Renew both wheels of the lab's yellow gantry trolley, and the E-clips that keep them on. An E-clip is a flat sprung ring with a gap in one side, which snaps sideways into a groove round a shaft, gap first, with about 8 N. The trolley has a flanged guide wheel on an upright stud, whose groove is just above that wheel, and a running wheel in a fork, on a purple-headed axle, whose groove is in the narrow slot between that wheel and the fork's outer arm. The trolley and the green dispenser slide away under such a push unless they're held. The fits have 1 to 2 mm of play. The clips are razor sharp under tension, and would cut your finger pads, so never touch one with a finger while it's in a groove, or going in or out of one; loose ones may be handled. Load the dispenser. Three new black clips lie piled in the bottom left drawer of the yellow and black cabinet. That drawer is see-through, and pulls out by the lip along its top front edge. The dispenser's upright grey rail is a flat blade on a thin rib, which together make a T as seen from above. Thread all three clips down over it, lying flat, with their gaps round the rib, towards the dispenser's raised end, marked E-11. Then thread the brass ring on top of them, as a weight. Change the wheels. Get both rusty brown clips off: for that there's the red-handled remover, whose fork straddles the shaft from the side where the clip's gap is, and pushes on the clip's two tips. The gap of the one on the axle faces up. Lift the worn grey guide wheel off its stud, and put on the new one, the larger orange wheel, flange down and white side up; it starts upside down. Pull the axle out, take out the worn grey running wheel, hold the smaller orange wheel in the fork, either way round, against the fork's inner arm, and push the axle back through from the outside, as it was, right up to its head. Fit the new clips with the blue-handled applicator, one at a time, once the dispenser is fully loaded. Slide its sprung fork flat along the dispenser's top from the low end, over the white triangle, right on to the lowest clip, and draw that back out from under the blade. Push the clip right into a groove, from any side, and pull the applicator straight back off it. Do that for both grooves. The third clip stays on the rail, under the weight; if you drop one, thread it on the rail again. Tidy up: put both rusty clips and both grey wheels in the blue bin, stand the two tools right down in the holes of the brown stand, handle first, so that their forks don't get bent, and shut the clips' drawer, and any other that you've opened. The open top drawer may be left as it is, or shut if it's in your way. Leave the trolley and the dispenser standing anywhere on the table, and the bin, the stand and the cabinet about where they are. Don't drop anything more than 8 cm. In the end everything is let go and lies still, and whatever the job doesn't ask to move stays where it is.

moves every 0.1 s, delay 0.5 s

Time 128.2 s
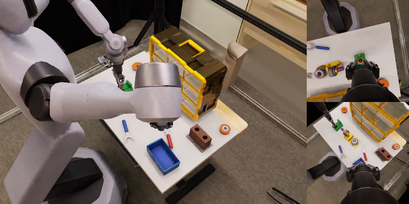C551 R507744403501597525600501496000e501598331 L452774493499600499454501589033e398632525

hold
R504506502502497501532 L500500500500500500516
R508511504503494503532 L500500500500500500516
R516520506503494504525 L500493500500500500514
R521526511504493503507 L500486500
R519523508503495502500 L501485501
R516525507502495503500 L501480501
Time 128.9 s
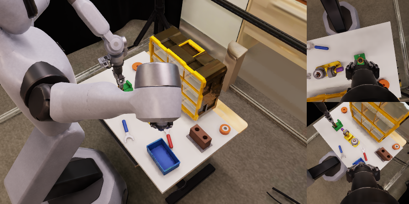C551 R507744404499596527600501498006e503600332 L452775493499600499454501589033e399632525

R516529510503494503500 L500473501
R518529509503495502500 L502471501
R513526507502496502500 L506470494502499497473
R509525507502496502500 L510468487503497496473
R507523506502496502500e509524509 L510469484503497496482
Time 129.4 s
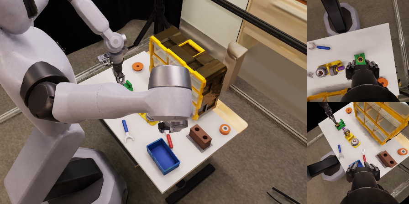C551 R514755408489594532599509510031e509608338 L452769493499600499454500589047e397628525

R505518504e506519505 L515478480503497495500
R502514504 L518485473503496495500
R500512503 L518488470503497495500
R500507502 L519493469503497495500
R501502502 L518497468503497496500
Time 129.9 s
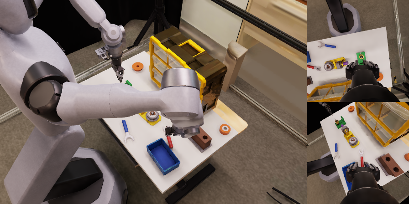C551 R519768411481592534597513519031e515619346 L455755490503600502450499587021e395621524

R501500502 L518499468503497496500
L519502470503496496500
L519505470503496496500
L520506471503497496500
L520510472503497496500
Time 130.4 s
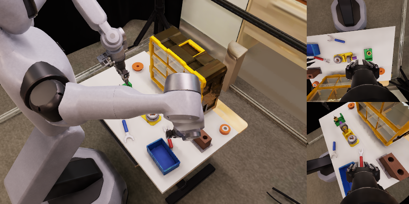C551 R519773412481592534597513519031e516624348 L465750476512599509443499582021e405620520

L520514475503496496500
L517515478503496496500
L510509487502497497500e511524494
L506511493501498498500e504526500
L506515496501497498500
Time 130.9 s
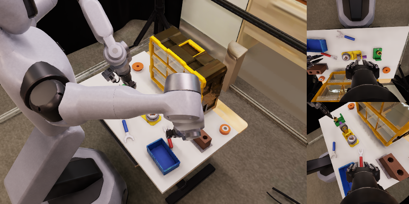C551 R519773412481592534597512519031e516624349 L475751463519597516438499579021e419625513

L505515496
L504512497501499499500e502521498
L503509499501498499500e498522502
L500508499
L502506501
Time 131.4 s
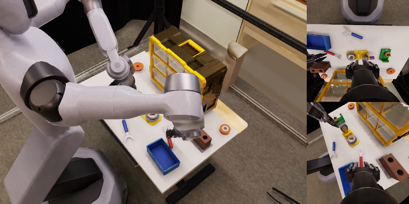C551 R519773413481592535597512519031e516624349 L482758455524595521433501575021e429636506

L501507502
L501508502e497513502
L500508502e496514502
L499505501
hold
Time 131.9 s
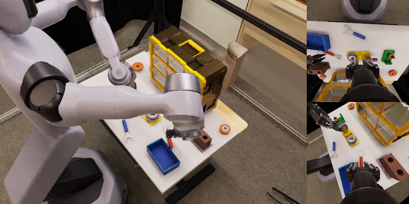C551 R519773413481592535597512519031e516624349 L484763454525594523432500573021e430644505

hold
hold
hold
R501496499500499500500 L499493500
R503491498 L498487499
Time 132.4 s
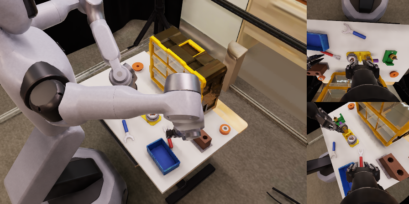C551 R519773413481592535597512519031e516624348 L484766455525594522432501574021e429647506

R503494499 L499492499
R500501500 L501501500
R498506499 L501507501
R499506500 L501508501e499510500
R500504501 L500506500e498509501
L499503500
hold
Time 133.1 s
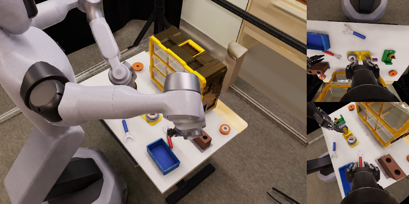C551 R520771412481592535597512520031e516623348 L484763454525594522432500573021e429646506

hold
hold
R499506501 L501506502
R499513502 L502513503
R498517502 L502517503
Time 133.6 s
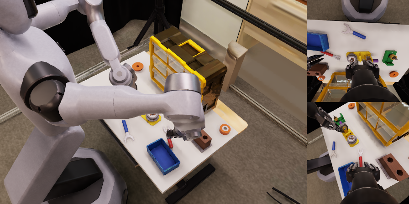C551 R520773412481592534597512520031e517625349 L484766455525594522432500573021e428649506

R498517502 L502518502
R499510501 L501511501
R499508501 L501510501
R500508502 L502510500
R499509501500499500500 L501511501
R500506501 L501507500
R500502500500500500469 L501506500
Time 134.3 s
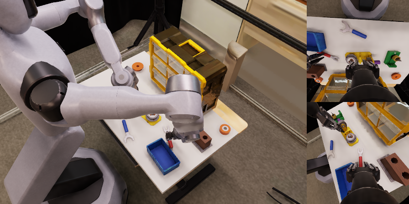C551 R519780413481592534597513520031e518629352 L485772456524594523432500573021e429653506

R500500500500500500469 L501507500
R499500499499500500480 L501508500
R499500499499500500482 L501508500e504500496
R500500499500500500482 L501506500e504498496
R500500499500500500482 L501502501501500500479
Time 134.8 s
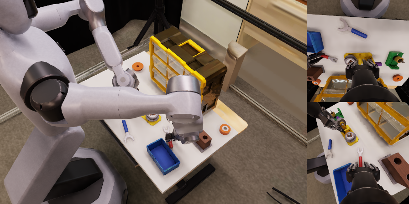C551 R519783414481592534597512520020e518632354 L486776457525594523432500573021e429655505

L502499501501500499479
L501499500500500499489
L501499501500500500490
L501499501500500500490
L501499501500500500490
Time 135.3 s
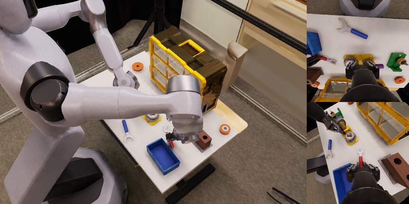C551 R519783414481592534597512520018e518632354 L486780457524594523432500573011e430656504

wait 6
R500491500
R500482500
R498467502
R495459502500501499490
R483455504499504496490
R470455505498506494490
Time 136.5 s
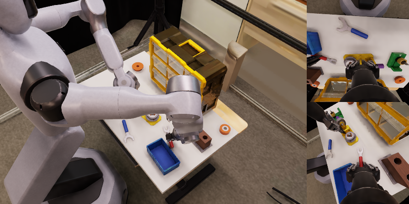C551 R519782414481592534597513520018e518629353 L486779457524594523432500573010e430656503

R459475509498506496490e492485481
R459495510498505496490e500503494
R462504509498504497490
R475502506
R487508506500501500490
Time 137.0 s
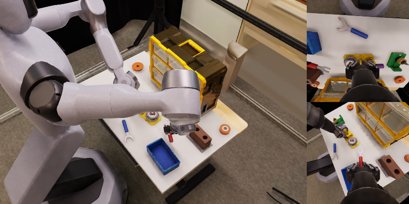C551 R514763414489594532599507514018e515618346 L486779457524594523432500573010e430656503

R494514507500502499490
R493515507499501499490
R496512507
R497509506500501500490
R499507506
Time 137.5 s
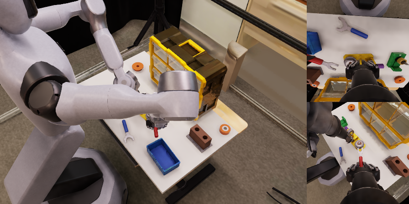C551 R501763417497595530600501507018e514617345 L486779457524594523432500573010e430656503

R499506507
R500505508
R500505507
R501505507
R500504505
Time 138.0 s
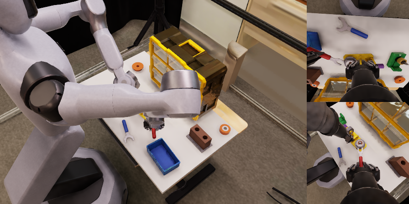C551 R499769419498596529600500505018e516622350 L486779457524594523432500573010e430656503

R500502504
R500500503
R501499502
R501499502
R500500502
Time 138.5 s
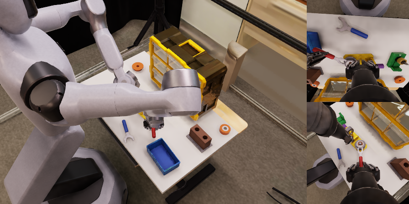C551 R499772422498596529600500505018e517624353 L486779457524594523432500573010e430656503

R500500502
R501499502
R501499502
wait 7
R500502503
R501503505500499500490
R500503503
R500504503500499501490
R499505504
R500503503
R499502501
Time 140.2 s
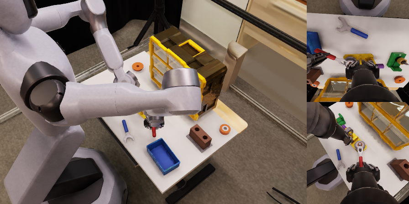C551 R499772424498596529600500505018e517625354 L486779457524594523432500573010e430656503

R499502499
R499502498
R499502498
R499502498
R499502498
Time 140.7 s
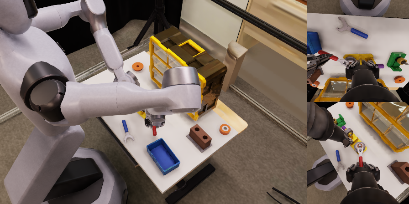C551 R500773426497595530600501506018e518626356 L486779457524594523432500573010e430656503

R499502498
R499501498
R499501498
hold
hold
hold
hold
hold
hold
hold
R499500499
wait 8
R500500503
R500501505
R500501508
R500500510
R501500510
R501500512
R501499514
R501498516
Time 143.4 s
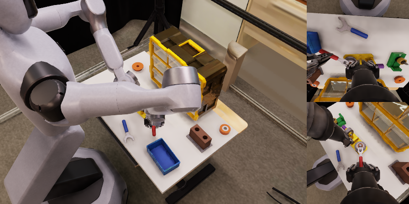C551 R499774426497596529600501506018e518626357 L486779457524594523432500573010e430656503

R501497509 L500500498
R502497499
R502498496
R502497498
R502496498
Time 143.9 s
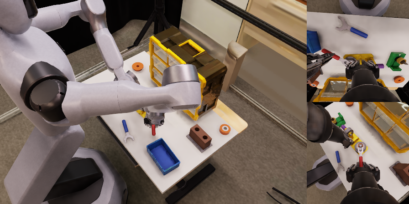C551 R498775429497596528600502506018e518627360 L486779458524594523432500573010e430656503

R502496496
R502496499
R502496500
R502495499
R502494498
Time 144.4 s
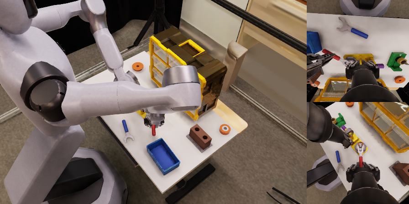C551 R499774426497596528600501506018e518627358 L487779457525594523432500573010e430656503

R502495500
R502497502
R501497504
R501497505
R502497505
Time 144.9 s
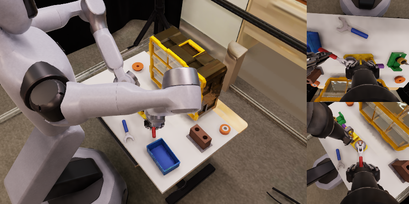C551 R499773423497596528600501506018e517626355 L487779457525594523432500573010e430656503

R502497504
R502497504
R502498504
R502498505
R502498505
R502498504
R502498504
R502498504
R502498505
R502498505
R502498504
R502498504
R502498504
R501498503
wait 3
R500501502497499500490
R499502503494499500490
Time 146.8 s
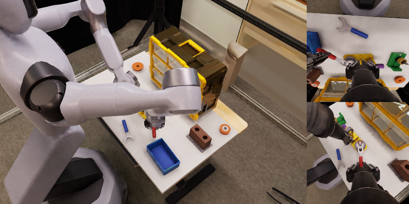C551 R499773423497596529600501506018e517625355 L487779457525594523432500573010e430656503

R500502505494500499490
R499503504494500499490
R498503501497500500490
hold
R500502498
R500502498
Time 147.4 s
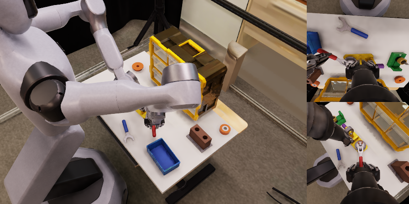C551 R499773425498597523600501506018e517624359 L486779457525594523432500573010e430656503

R500502498
hold
hold
hold
R501500499
hold
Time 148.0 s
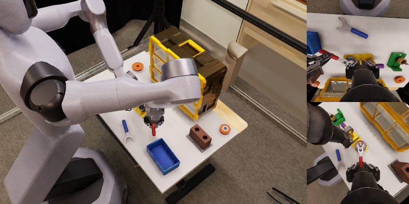C551 R499773425497598521600501506018e517624362 L486779457525594523432500573010e430656503

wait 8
R502501501501498500490
R504502501503496500490
R504503501504496501490
R503503501503496501490
R501502502
hold
R498501501
R498501501
hold
